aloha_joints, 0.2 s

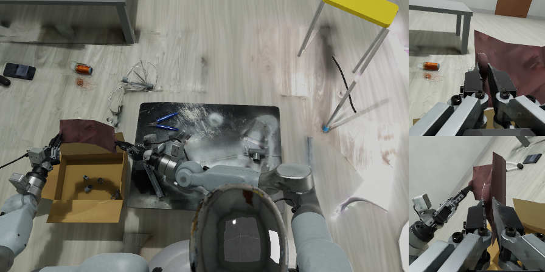R joints -5 85 -69 71 108 20 -5, 482 351 139, 44 90 -8, 57 -34 -75, 9. L joints 59 -17 10 -63 -94 -33 36, 520 576 110, 96 -22 -15, -20 -97 12, 9. Camera -8 55 1282, 41 -1 -91, 1 -100 2
[1.025, -0.294, 0.175, -1.100, -1.647, -0.576, 0.624, 0.10, -0.090, 1.488, -1.203, 1.248, 1.879, 0.348, -0.082, 0.09]

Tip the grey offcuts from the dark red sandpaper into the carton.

[1.025, -0.294, 0.175, -1.100, -1.646, -0.576, 0.624, 0.00, -0.090, 1.488, -1.203, 1.252, 1.879, 0.349, -0.081, 0.00]
